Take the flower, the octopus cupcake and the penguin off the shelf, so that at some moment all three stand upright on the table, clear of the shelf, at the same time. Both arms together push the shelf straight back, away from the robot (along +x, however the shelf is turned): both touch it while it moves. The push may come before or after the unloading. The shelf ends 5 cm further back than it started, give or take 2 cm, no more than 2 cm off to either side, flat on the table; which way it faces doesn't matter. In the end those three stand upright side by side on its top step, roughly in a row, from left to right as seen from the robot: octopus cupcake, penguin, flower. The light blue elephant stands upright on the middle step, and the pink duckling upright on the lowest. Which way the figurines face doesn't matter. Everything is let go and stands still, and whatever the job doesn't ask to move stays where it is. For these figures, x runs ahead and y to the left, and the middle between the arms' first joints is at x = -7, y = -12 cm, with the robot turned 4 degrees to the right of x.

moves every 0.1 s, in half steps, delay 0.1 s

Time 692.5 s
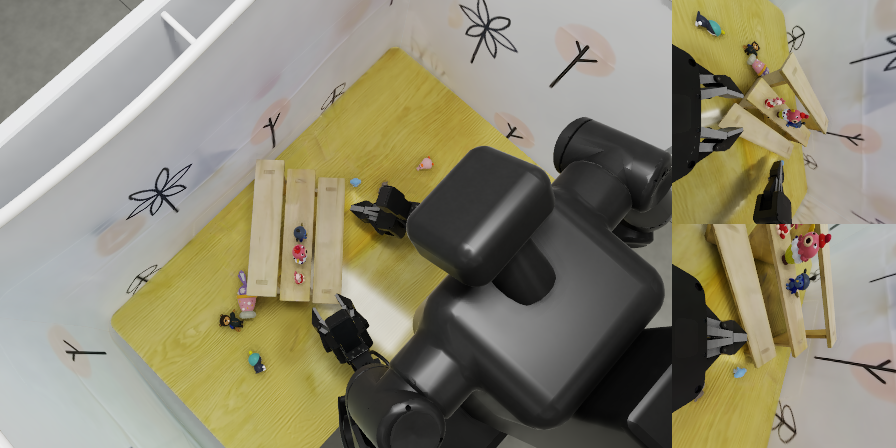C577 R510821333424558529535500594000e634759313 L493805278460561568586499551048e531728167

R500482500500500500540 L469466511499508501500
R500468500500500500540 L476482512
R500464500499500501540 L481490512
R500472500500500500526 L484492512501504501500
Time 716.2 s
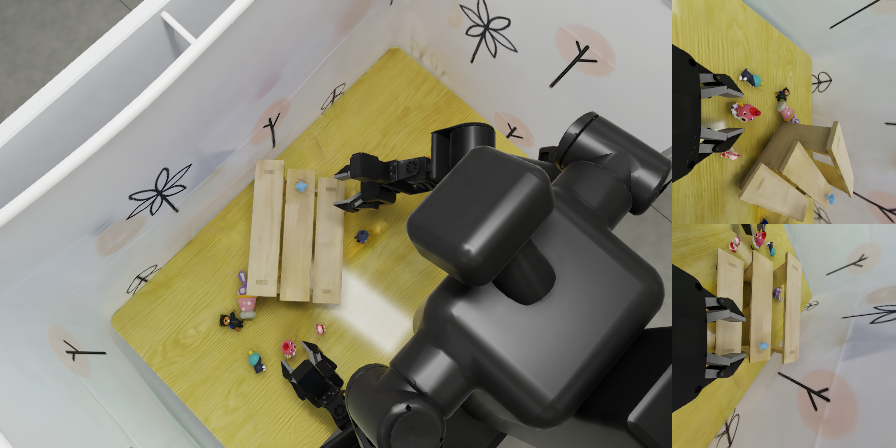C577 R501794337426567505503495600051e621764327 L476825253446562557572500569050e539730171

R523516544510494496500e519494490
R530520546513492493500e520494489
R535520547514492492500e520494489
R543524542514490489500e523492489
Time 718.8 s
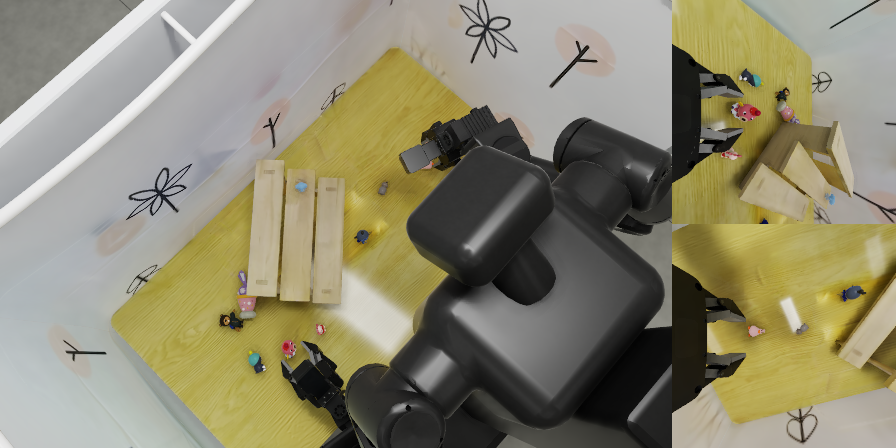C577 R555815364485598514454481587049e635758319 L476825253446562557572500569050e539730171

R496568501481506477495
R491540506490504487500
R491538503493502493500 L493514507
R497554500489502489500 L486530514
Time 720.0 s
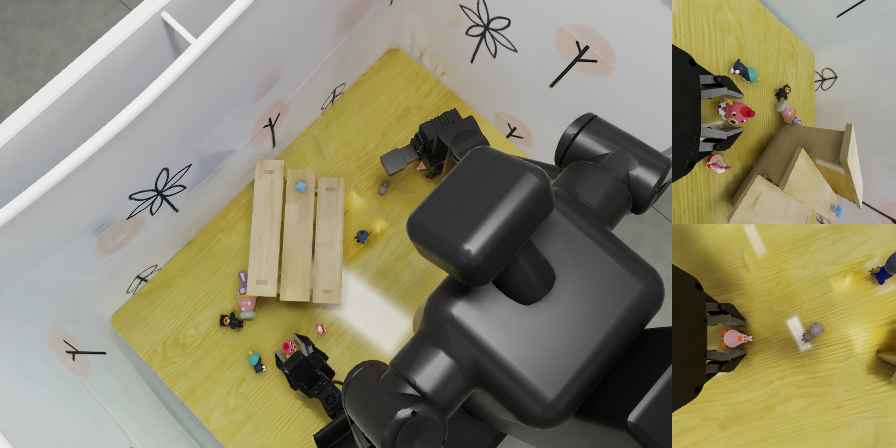C577 R554837363501600500456501590039e624763325 L472831258446562557573500569046e536738175

R499500501500500500494 L500500500500500500494
R500500503501500499494 L500500500500500500494
R501500501501500499494 L500500500500500500494
R499500499500500500494 L500500500500500500494
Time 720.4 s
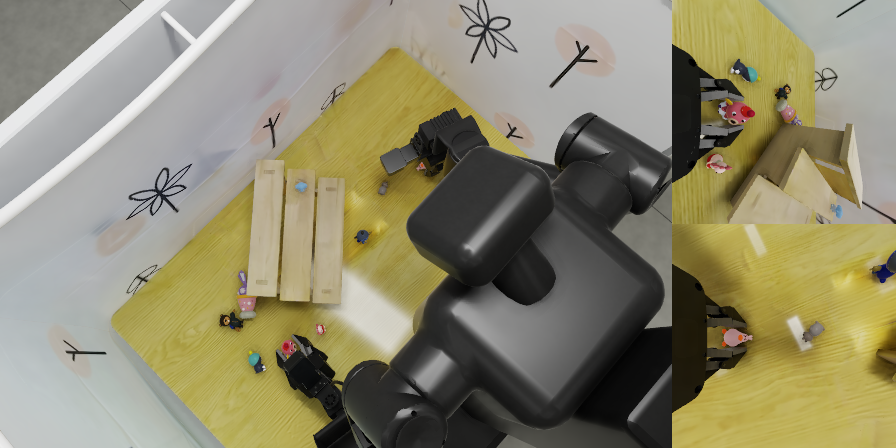C577 R554837364502600500456501590032e623763325 L472831258446562557573500569039e536738175

R500500500500500500494 L500500500500500500494
R500500500500500500494 L500500500500500500494
R500500500500500500494 L500500500500500500494
R500500500500500500495 L500500500500500500495
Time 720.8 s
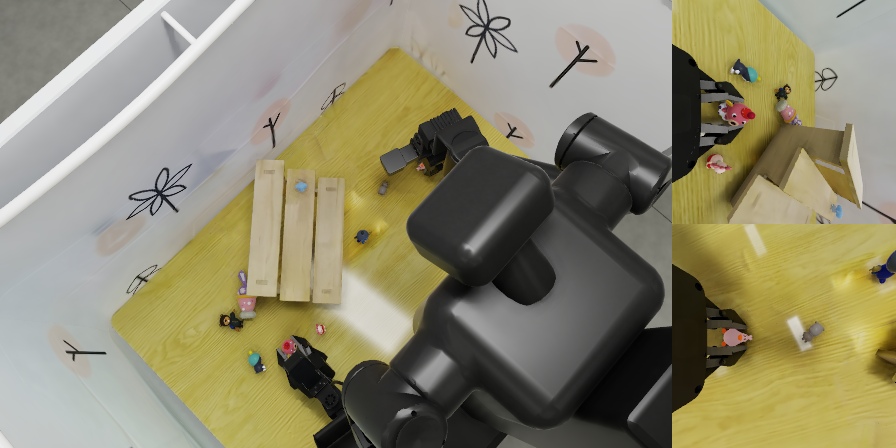C577 R554837364502600500456501590027e623763325 L472831258446562557572500569034e536738175

R500500500500500500495 L500500500500500500495
R500490500500500500507 L500492500500500500507
R500482500 L500482500
R497470500496500510500 L499470499
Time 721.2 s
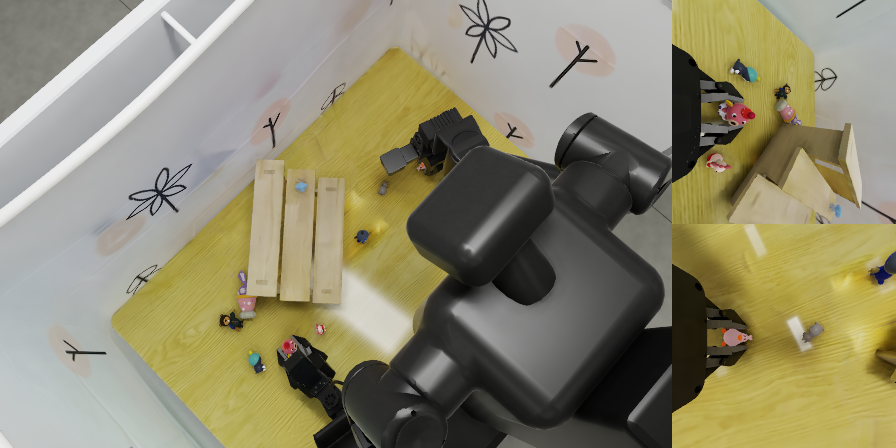C577 R554836364502600500456501590027e624763325 L472830258446562557572500569034e536737174

R499462499491500520500 L499462499
R503460506490500527500 L499460499
R503464503487500529500 L501464499
R507480504491502517500 L500480497
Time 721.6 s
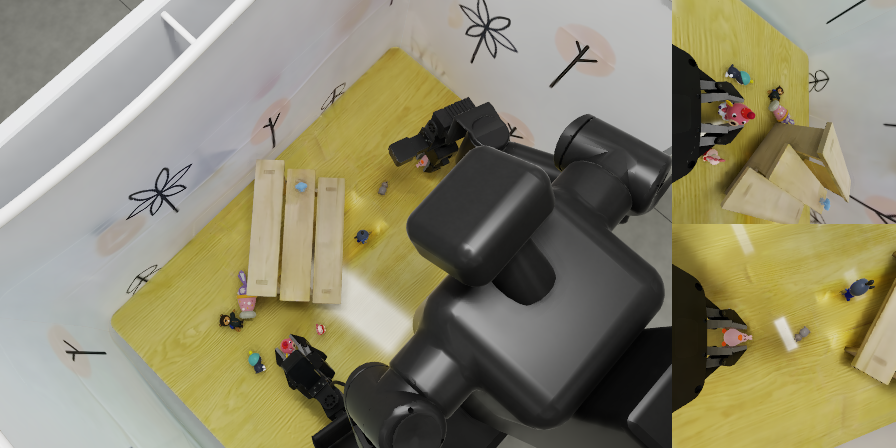C577 R553828363486599492455501589027e630761324 L472823258446562557572500569034e537733172

R510496504 L500494497
hold
hold
hold
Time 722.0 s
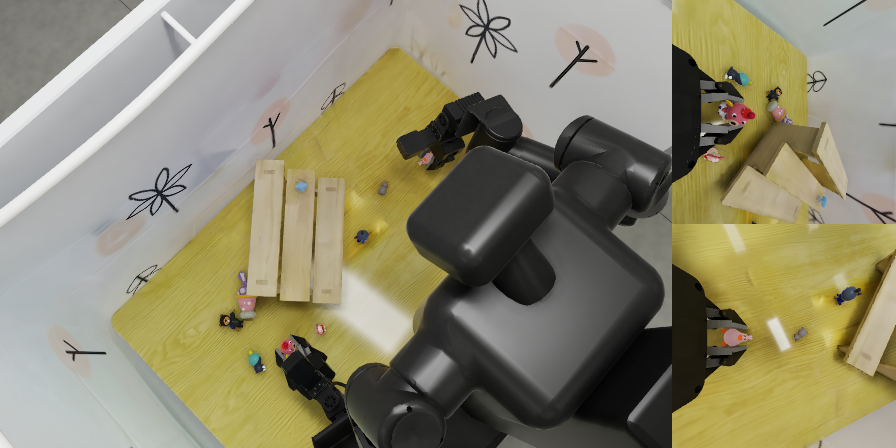C577 R554827363481598490456501590027e632759323 L472822257446562557572500569034e537732171

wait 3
R472494488498504513500
R444488476497508525500
R458490480497506517500
R462492481494508520500
R448490478494510531500
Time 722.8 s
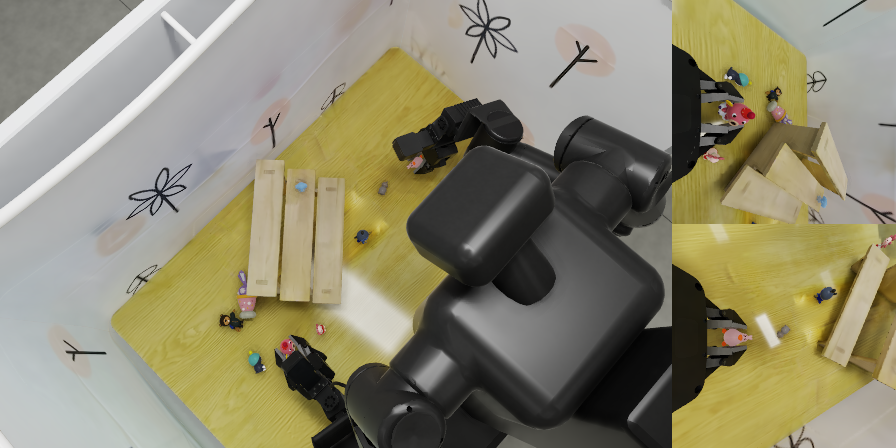C577 R545825360468594489460497592027e631760318 L472822257446562557572500569034e537732171

R447490474492512535500
R451490475491514534500e506496472
R459494481492512530500e510494485 L504474516500502500500
R466496482494508525500 L509448530500504500500
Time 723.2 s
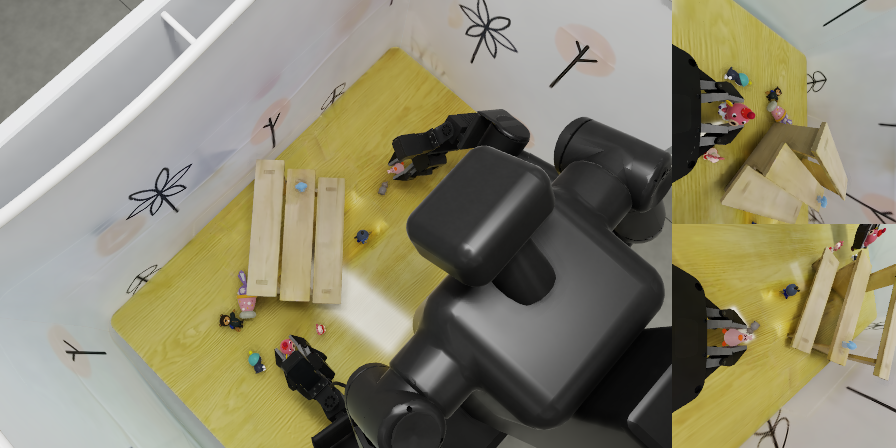C577 R533822355444582488470493595027e630761310 L472821258446562557573500569034e537731170

R478498486494508520500 L508450528
R479498487495508518500 L511452528501506501500
R475498488495508521500e514494506 L512444533500508500500
R475498485493508521500e518492513 L512438536500510500500
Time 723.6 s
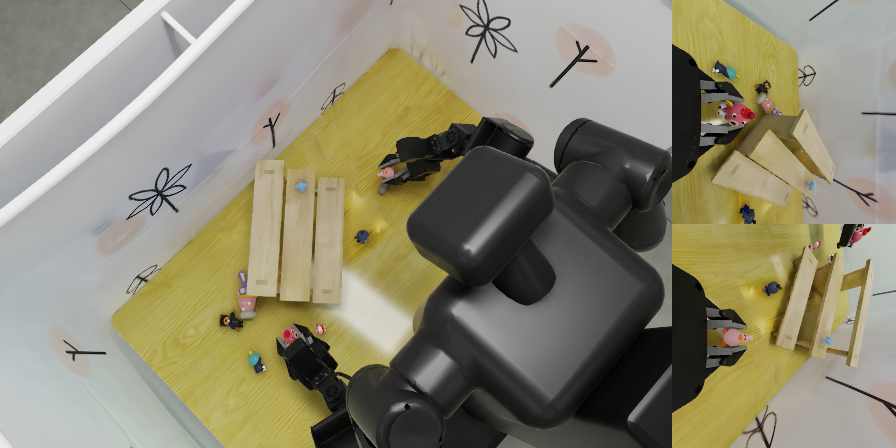C577 R527820353430571490477491597027e631760307 L474811264448562559575500566034e536728168

R479500484495506518500 L511438537501510501500
R472498483495506521500 L509438538501510501500
R472498483494508523500e503500506 L509438538500510500500
R472500485494508523500e505498514 L502440542500510500500
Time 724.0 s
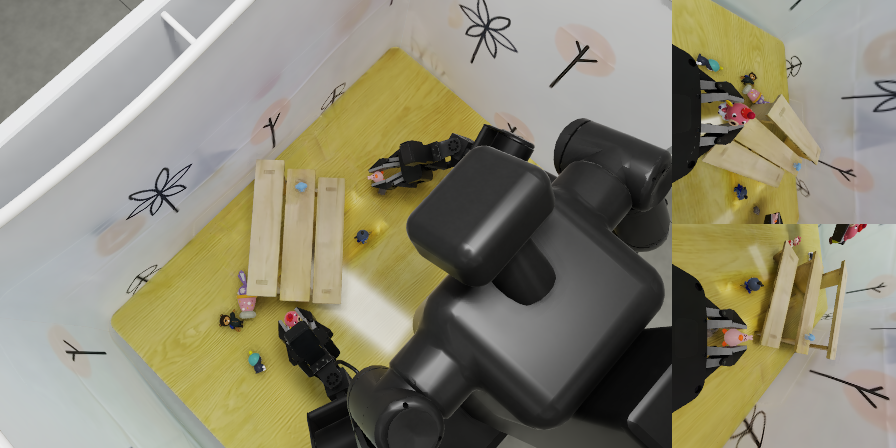C577 R521819350418557492484491598027e632760307 L476798272453562562580500560034e532726166

R473502481495504521500 L499442548501510501500
R471498484495506521500 L495442552503510503500
R468496484494508523500 L486450558503512503500
R465496484494508523500e488508520 L474458565503512503500
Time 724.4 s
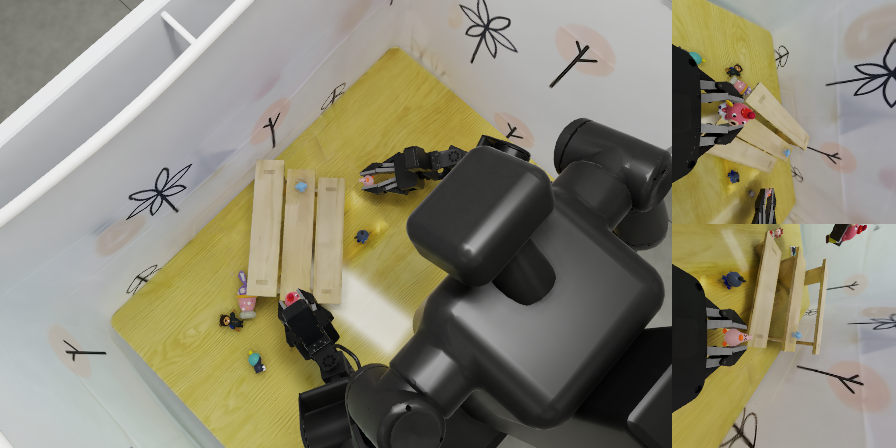C577 R515818348410543495491492599027e631760307 L477788280458563565584500554034e526730168

R465498484494508523500e490508530 L469460566503510503500
R465502481495504521500 L459472567504508504500
R461502480495506521500 L452484569504508504500
R458500480494506523500 L452494566503508503500
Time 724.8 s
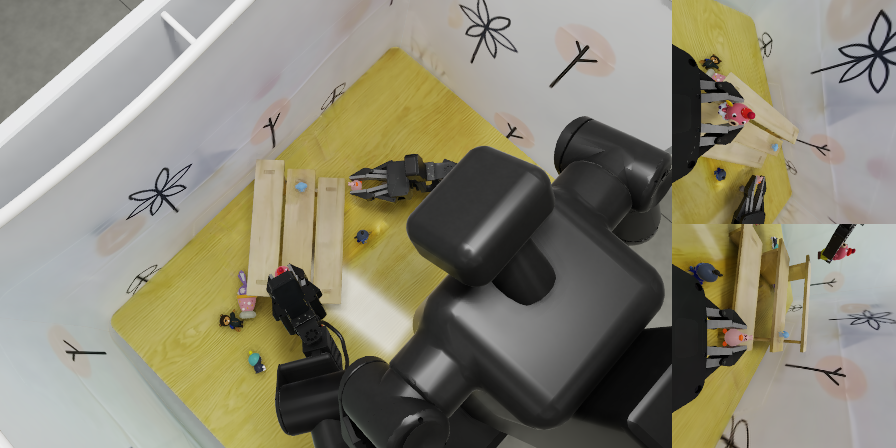C577 R508816345404526500498495600027e626762310 L472784292463563568588500548034e516742176

R448506478494508525500e444520526 L452506563503506503500
R437512478493510527500e422524537 L454520556503506503500
R454522478497502517500 L471524533
R470526490498500507500 L483520514
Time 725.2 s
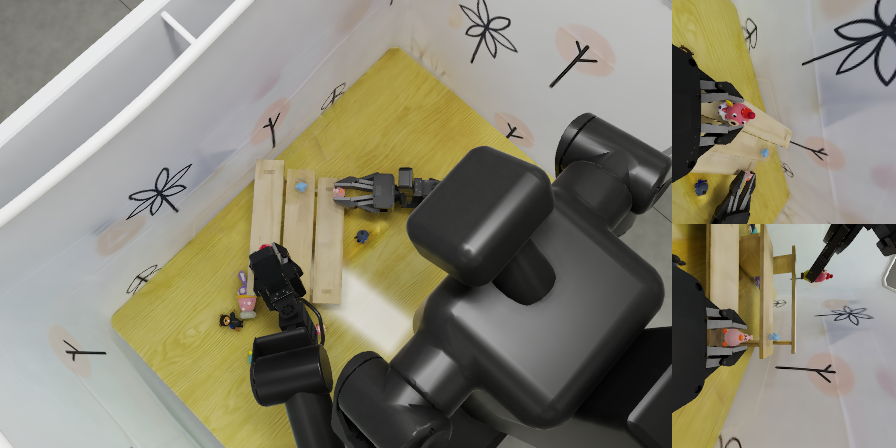C577 R498818341400508505505499600027e615766313 L464787303466562570590500544034e507751186

R486522500 L494518506
R490512498e484502532 L496512501
R494506497500500500517e495500530 L499506501500500500517
R499504493503496500517 L499502501500500500517
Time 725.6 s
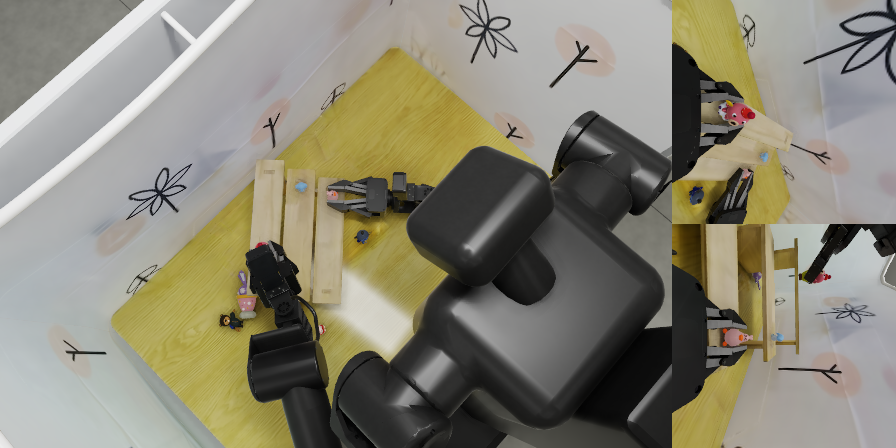C577 R496821341400506507507500600029e608767316 L462790304466562571590500543036e505751186

R499500496500498500512 L499502501500500500512
hold
hold
R501504499
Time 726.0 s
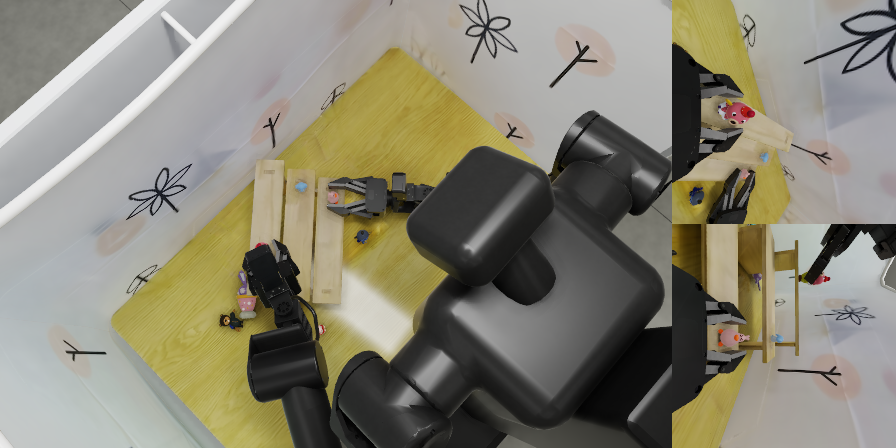C577 R495821341400506506506500600042e608767317 L462790304466562571590500543050e505751186

R501504499
R510496499 L503490494
R516488499 L506480489
R531478498 L512468478
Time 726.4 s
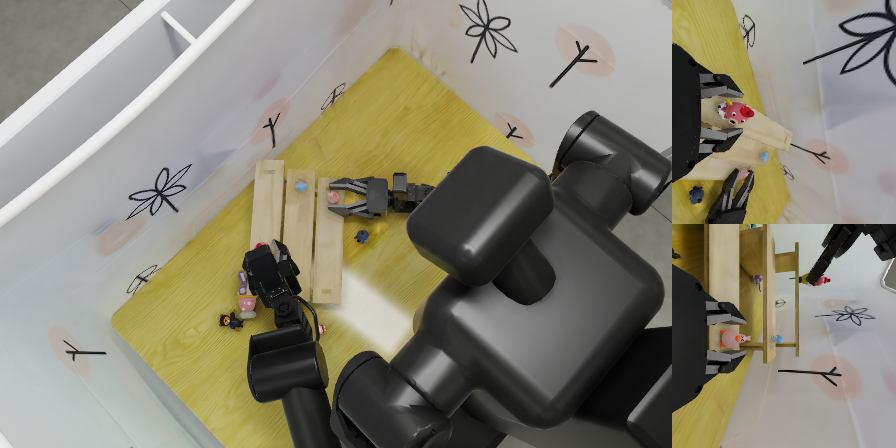C577 R496820340400506505505500600042e610767318 L463788304466562571590500543050e505751186

R541470499e562486515 L515460469
R545470501e565482518 L513456468
R541472491 L512458469
R524482493 L506476480
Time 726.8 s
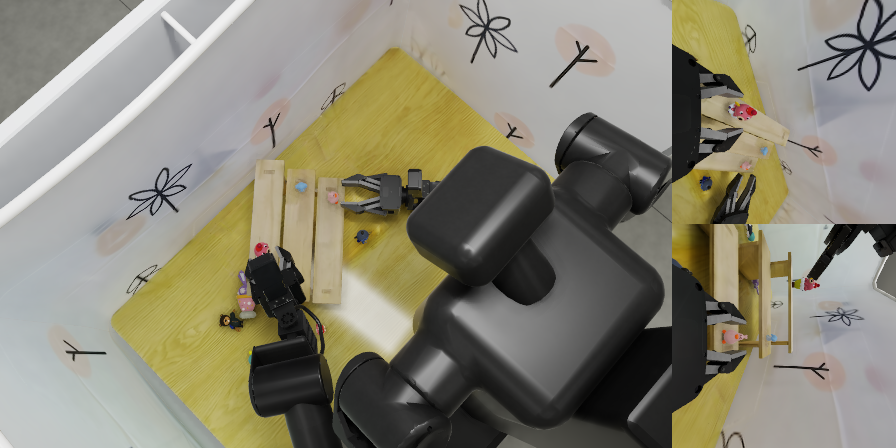C577 R504815340400506505505500600042e621765319 L465780299466562571590500543050e508748182

R510496499 L503494492
hold
R499498504
R499498504
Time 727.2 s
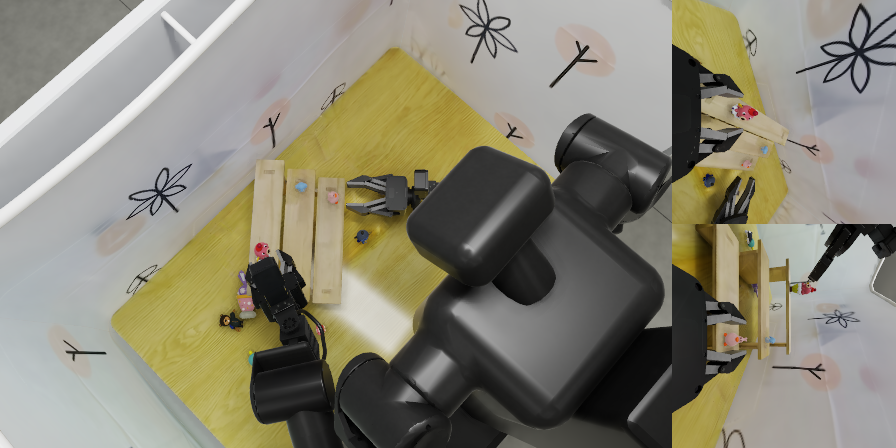C577 R506813339400507505505500600042e624763319 L466778297466562571590501543050e509746180

R500498503
R500498503
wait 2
L517514483
L533526465
L550540454500500497500
L555544450
L559550449499498496500
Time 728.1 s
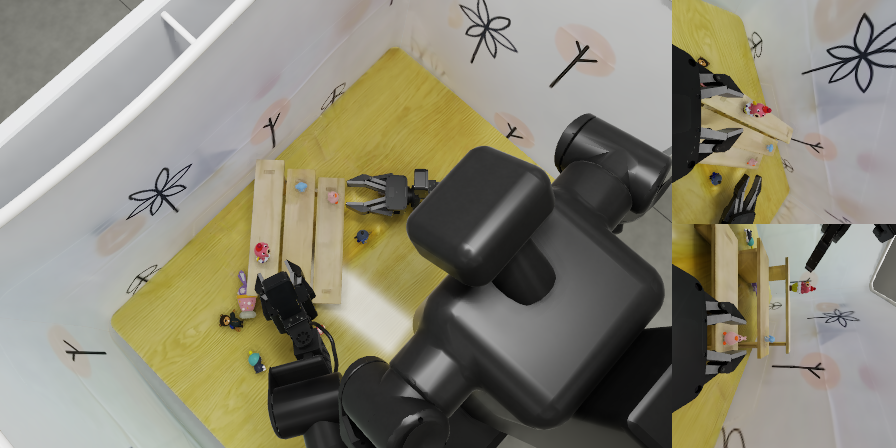C577 R506813340400506505505500600042e624763319 L471782291464559572590501544050e515738173

L537534467
L539536465
Re498500513 L537536461500498500500
Re500500514 L550550448500498497500
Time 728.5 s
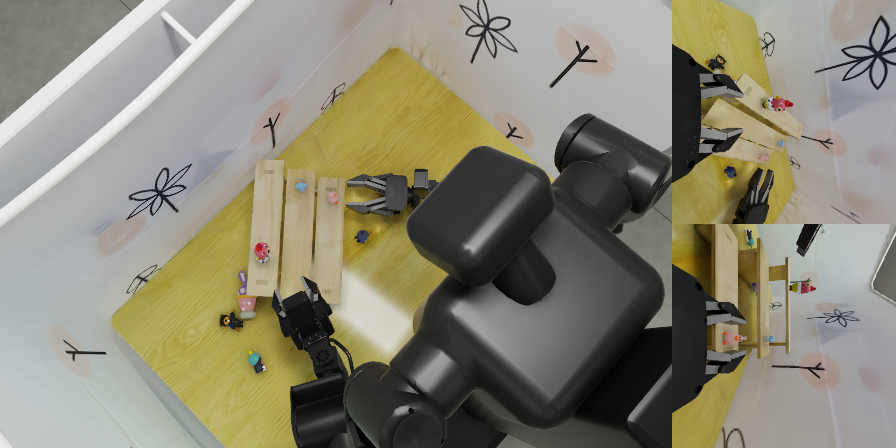C577 R506813340400507506506500600042e624763319 L478788284463559572589501545050e522729167

L534532467
L530536465497498497500
L532538461501498501500
L542552448500496497500
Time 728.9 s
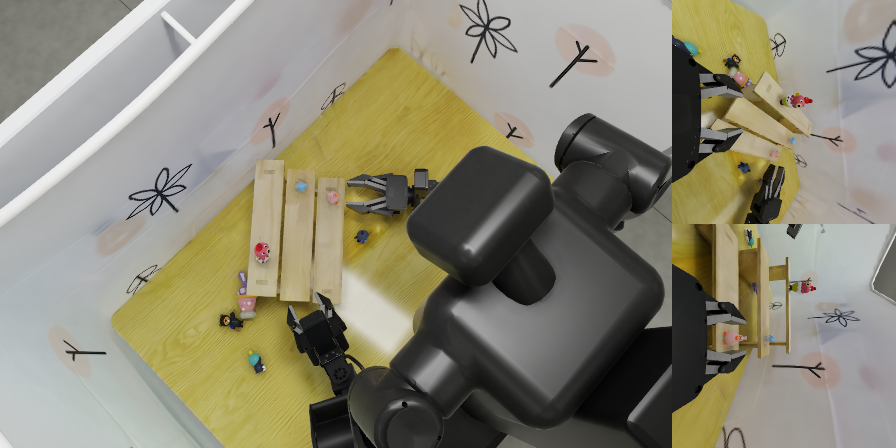C577 R506813340400507506506500600042e625763320 L484795277462558572589501547050e527722164

L527534468
L523534469
L525540462501498501500
L532556450500496500500
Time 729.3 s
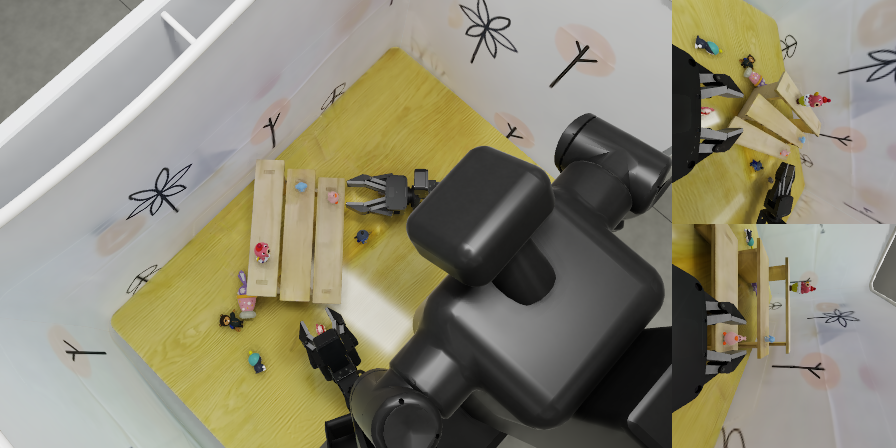C577 R506813340400506505505500600042e624763321 L490802269460558571588501548050e531719163

L520536469
L516538471
L516546465503500500500
L519556459501498501500
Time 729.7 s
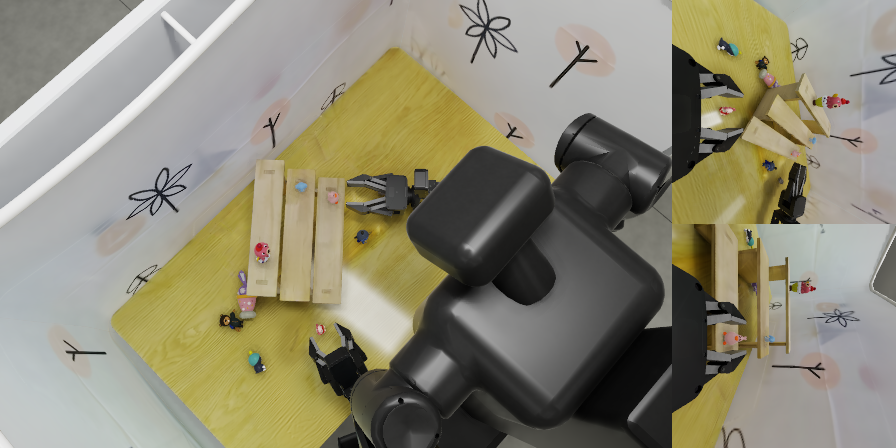C577 R506813340400506505505500600042e625763321 L494810262459557571587500549050e534719164

L512536475
R510488490 L506528492
R520480483 L500524500
R523480481 L499524501
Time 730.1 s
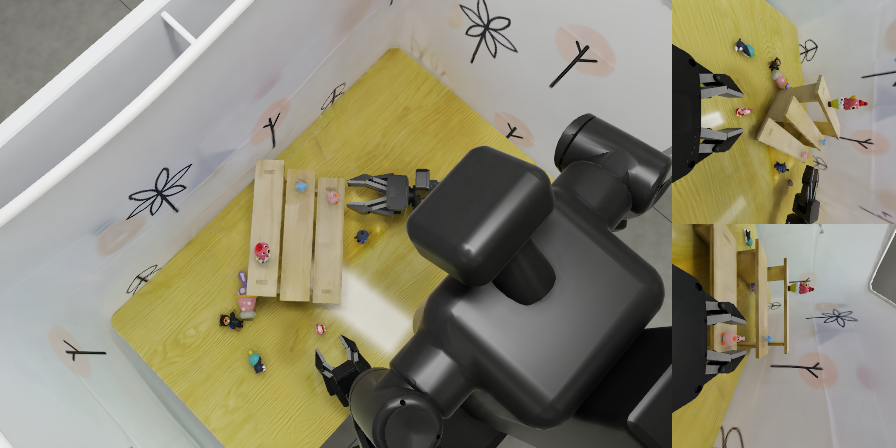C577 R507811339400506506506500600042e626762321 L496818257458557571586501550050e536722166

R519484485 L499518501
R514488489 L499516501
R513492490 L500512503
R510492493 L500510503
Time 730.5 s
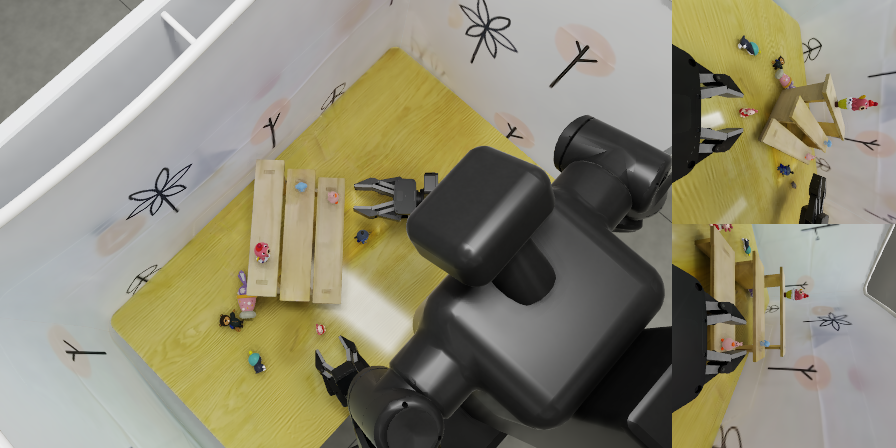C577 R510808336400506505505500600042e631760320 L496822257458557571586501550050e536725167

R509492494 L501508501503500500500
R509492494 L500508500
R510494493 L500510500
R509496494 L499508501
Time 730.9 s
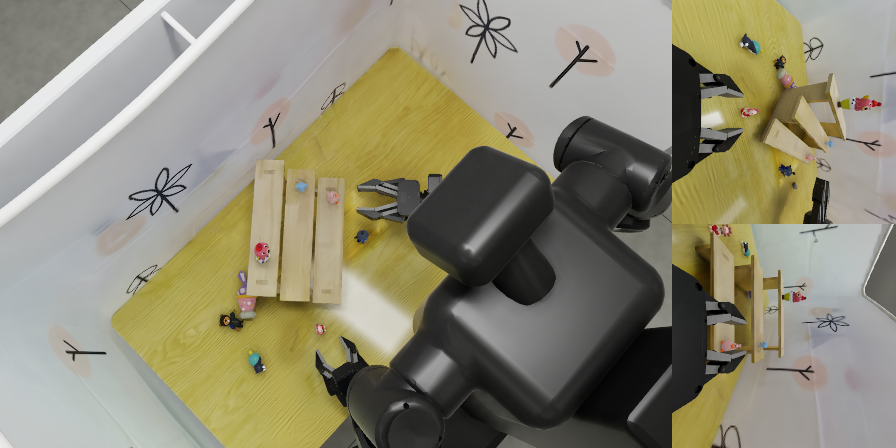C577 R512806335400506505505500600042e634759319 L496824257458556571586500550050e536727168

R506498497 L500504503
hold
hold
hold
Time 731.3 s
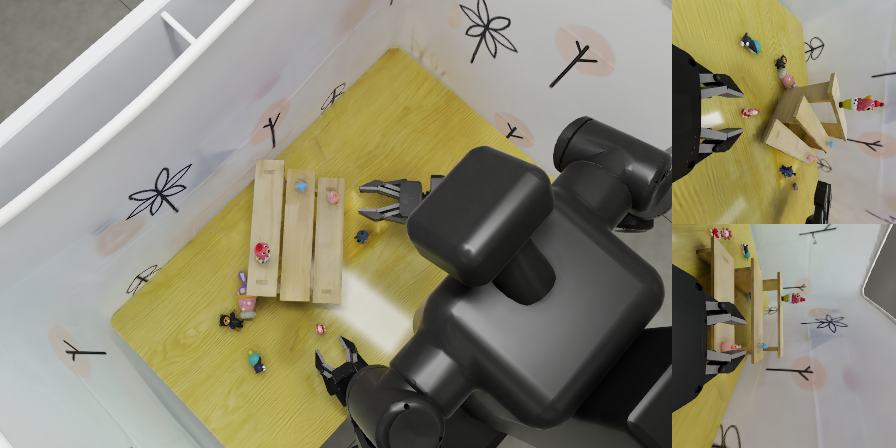C577 R513806334400506505505500600042e635758319 L496824257458556571586500551050e536728168

hold
R499504496e500500497
R499510484500496494500e504498490
R499518467500492486500e510494479
R501522458499492479500e517490469
R505526453499492476500e520488464
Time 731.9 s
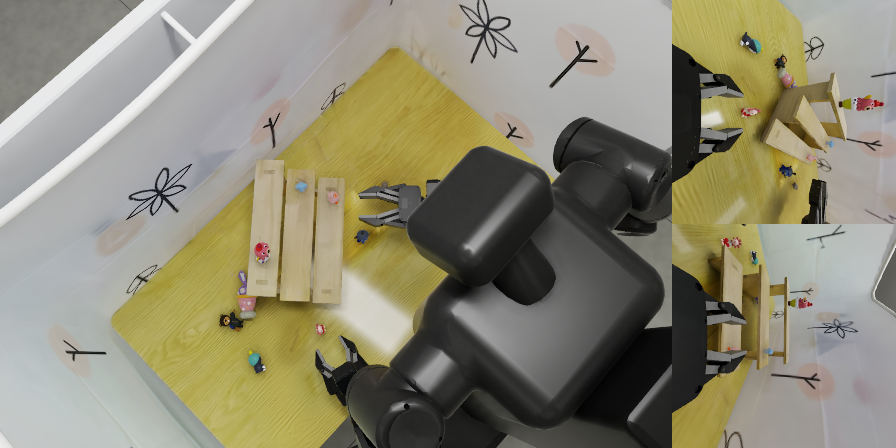C577 R513809330401514502502499600042e636758317 L496824257458556571586500550050e536728168

R515526455499492473500e522486459
R522528462499492470500e525482457
R530526471499496467500e525480457
R537524481500498469500e523478458
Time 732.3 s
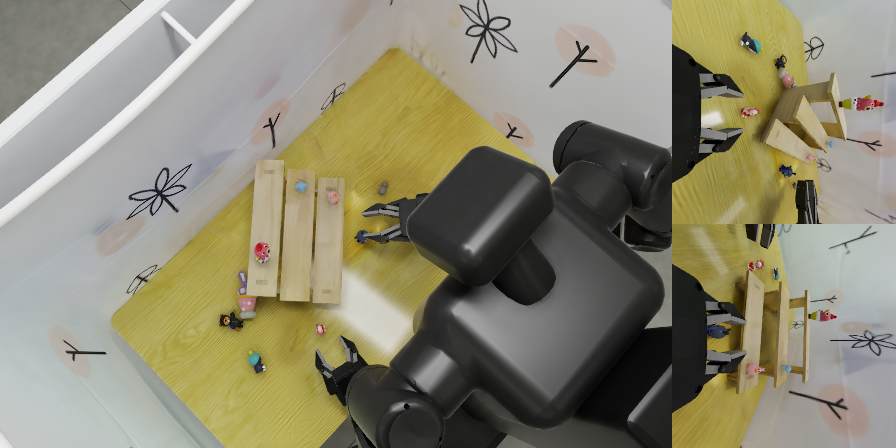C577 R516816322407536496495499600042e641755309 L496824257458556571586500550050e536728168

R541518488500500472500e520478461
R540516498499502476500e516482468
R533508499499502482500e512486475
R520504500499502487500e507490485
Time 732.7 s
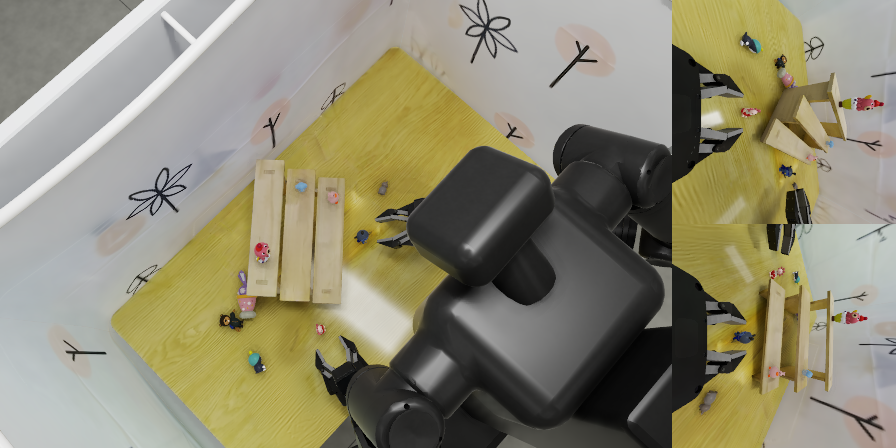C577 R524821320416554496494499600042e645751303 L496824257458556571586500550050e536728168

R506500497e502496493
hold
hold
hold
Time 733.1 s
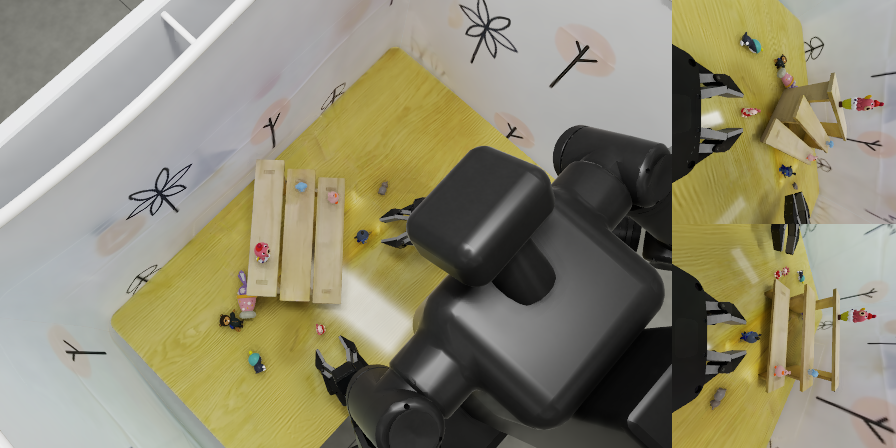C577 R526821320418557496495500600042e645750301 L496824257458556571586500550050e536728169

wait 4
R483512500 L491512514500498500495
R463522499 L483524531500498500495
R451526498500500503500 L475530541500500500494
R446528499 L472530543500500500494
R458524499e468526528 L478524535500500500494
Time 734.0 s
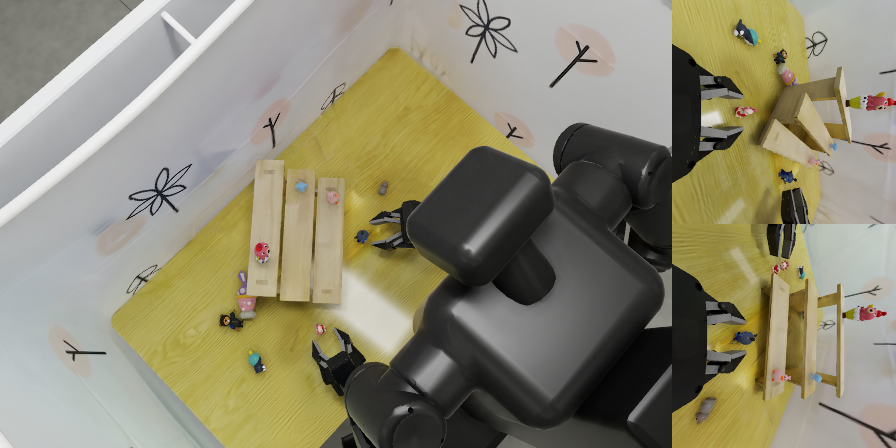C577 R520826319418557496495500600042e640754301 L493829263458557571586500551044e536734172

R467514501e478518532 L484516527501500501494
R482512501 L488512517500500500494
R484508501 L491510511500500500495
R490504501500500500495 L494504506500500500494
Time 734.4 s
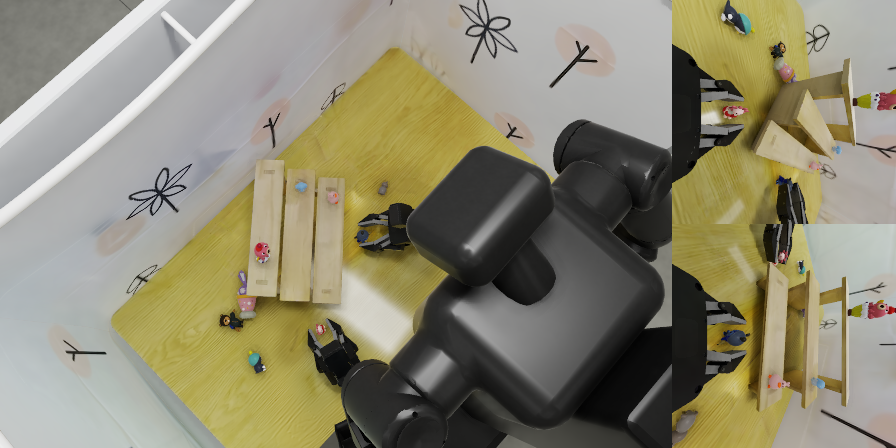C577 R514829319418556496495500600042e635758305 L490833268458556571586500551037e534739175

R494500500500500500495e500502511 L499502501500500500494
R500500500500500500494e503500511 L500500500500500500494
R500500500501500501494 L500500500500500500494
R499498501501500501494 L500500500500500500494
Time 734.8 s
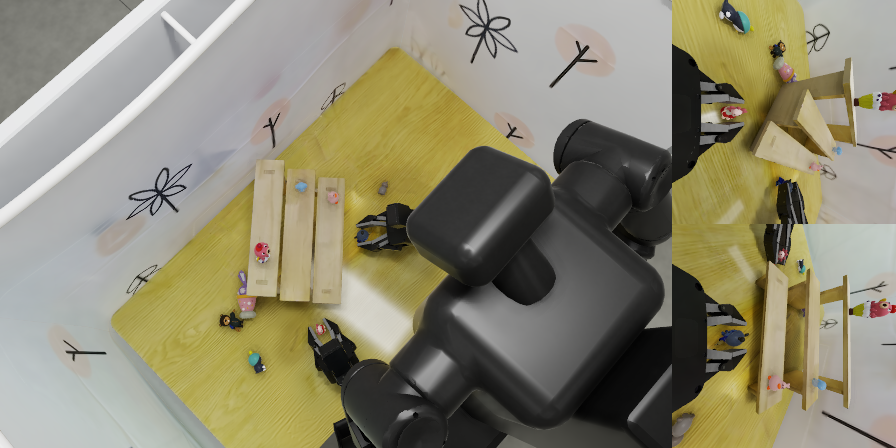C577 R513829319418556496495500600037e634758306 L489833268458556571586500551029e534739175

R500500500500500500494 L500500500500500500494
R500500500500500500494 L500500500500500500494
R500498500500500500494 L500500500500500500494
R500498500500500500494 L500500500500500500494
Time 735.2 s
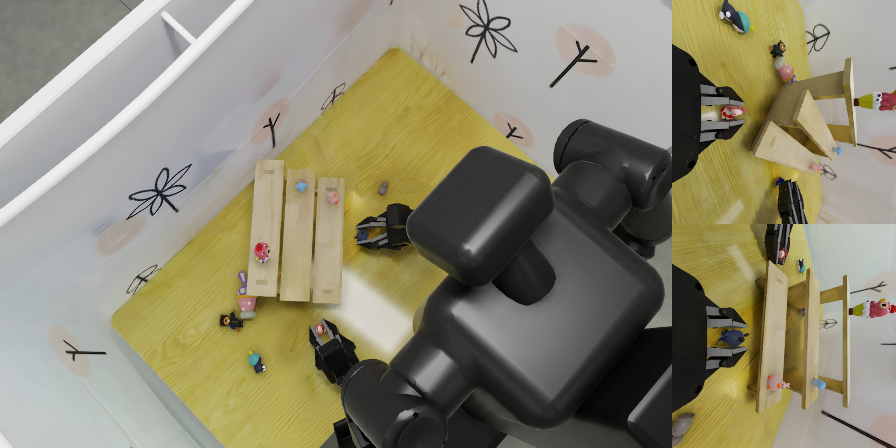C577 R513830319418556496495500600030e634758306 L489833268458556571586500551022e534739175

R499500501500500500494 L500500500500500500494
R500500500500500500495 L500500500500500500495
R500500500500500500495 L500500500500500500495
R500492500500500500507 L500492500500500500507
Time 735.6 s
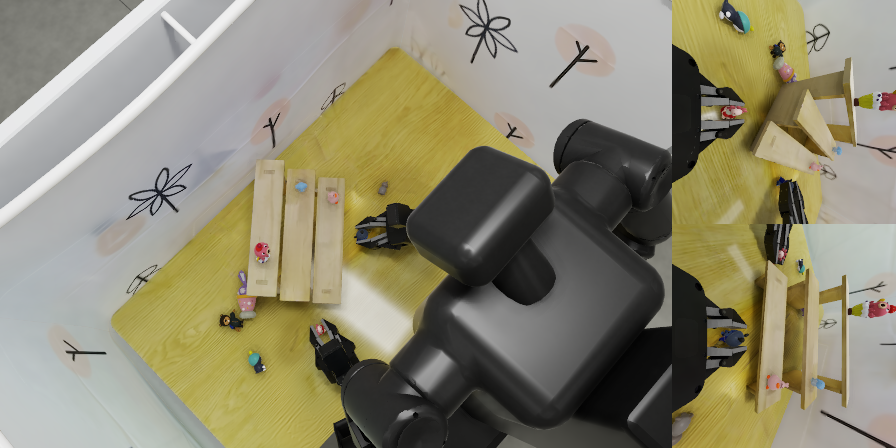C577 R513829319417556496495500600029e634758306 L489833268458556571586500551021e534739175

R500482500 L500482500
R501470499 L500470497
R503462500 L500462497
R501462501e517492512 L500462497
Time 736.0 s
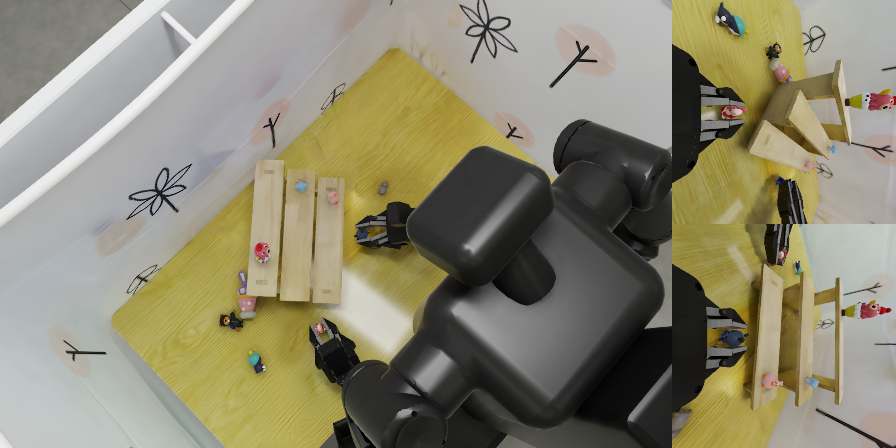C577 R513825319417556496495500600029e636758306 L489828269458556572586500551021e534737174

R501464501e515492516 L500466497
R501478499 L501482496
R499492499 L501494496
hold
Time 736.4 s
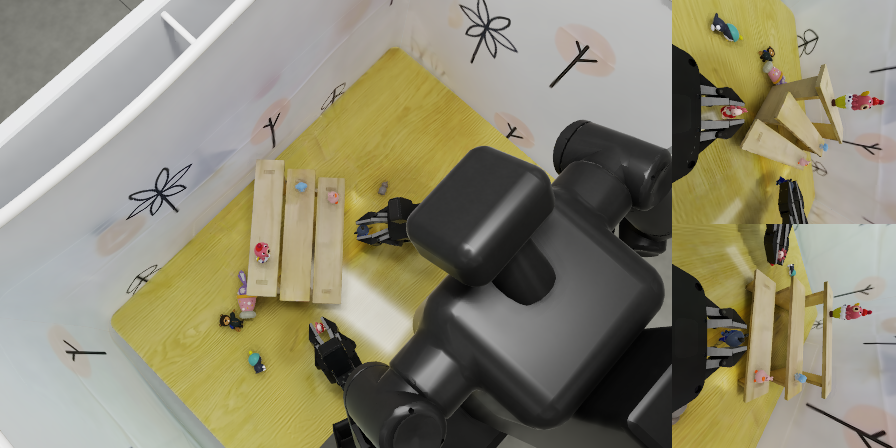C577 R513819319417556496495500600029e638756308 L489823268458556572586500551021e534733171

hold
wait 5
L505470523
L512440547
L522416565
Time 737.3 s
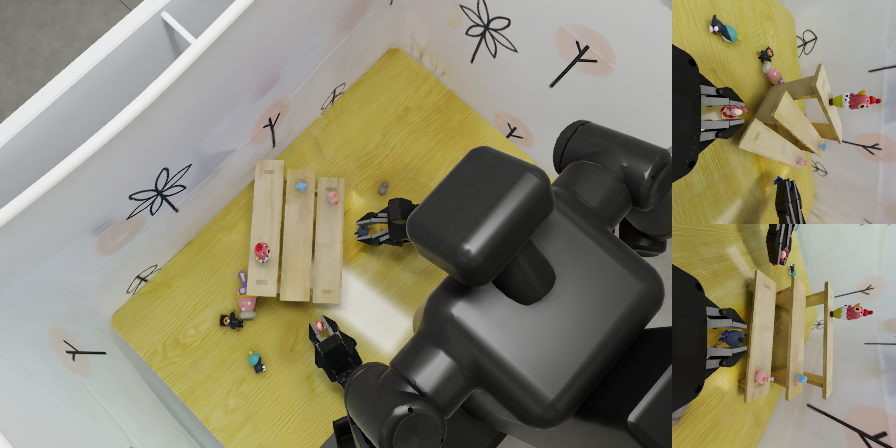C577 R513819319417556496495500600029e638756308 L490819271458557571586501551021e534732170

L524410568
L523406572
L521404574
L517406578503498500500
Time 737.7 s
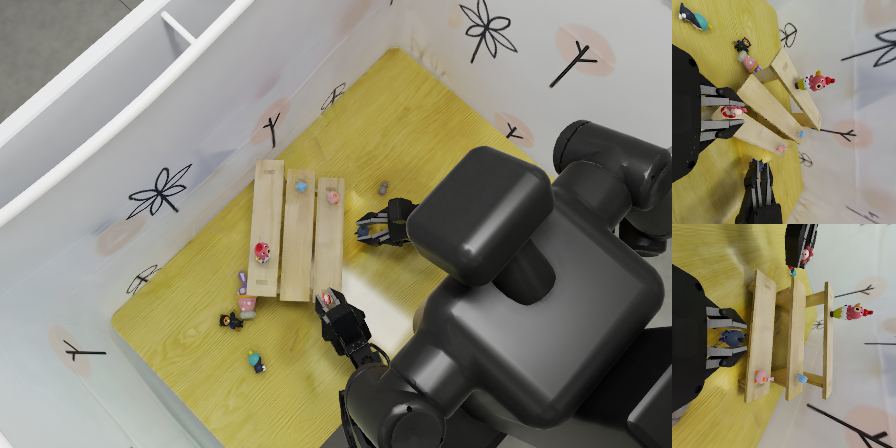C577 R513819319417556496495500600029e638756308 L494802284458557570586501551021e536732171

L510408582
L491416595506498500500
L473426601507498502500
L459446593508498503500
